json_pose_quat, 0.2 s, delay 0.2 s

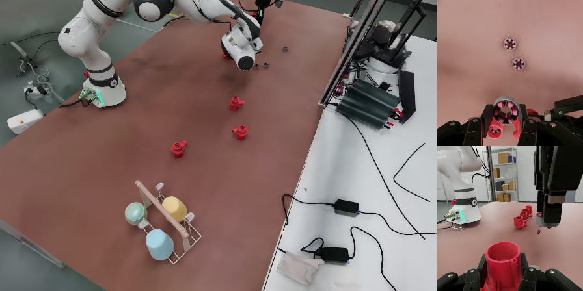R 458 69 175, -37 91 -20, 93 37 -3, 46. L 503 136 232, -2 -3 -100, 33 -94 2, 35. Camera 853 -1126 859, -22 56 -80, 89 44 6
{"right": {"position": [0.458, 0.069, 0.175], "rotation": [0.528, -0.442, -0.638, -0.344], "gripper": 0.046}, "left": {"position": [0.503, 0.136, 0.232], "rotation": [0.011, 0.986, 0.168, -0.013], "gripper": 0.035}}

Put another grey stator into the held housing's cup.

{"right": {"rotation": [0.528, -0.442, -0.638, -0.345], "gripper": 0.006}, "left": {"position": [0.470, 0.098, 0.258], "rotation": [0.001, 0.982, 0.191, 0.001], "gripper": 0.000}}
